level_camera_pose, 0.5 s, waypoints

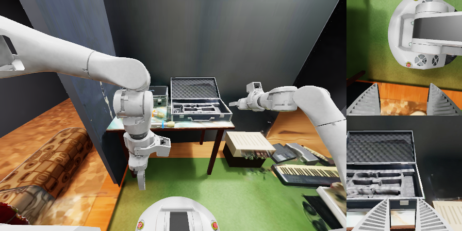R 393 360 680, -1 52 85, 100 0 1, 46. L -121 471 278, -9 99 5, 9 6 -99, 89. Base. Camera 597, 0 55 84, 100 0 0
R598590420499552585600500501046 L470618319491599505509506401089 B500500500

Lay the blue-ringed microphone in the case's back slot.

R601586422499551586600500501041 L467616310473596504497503400089
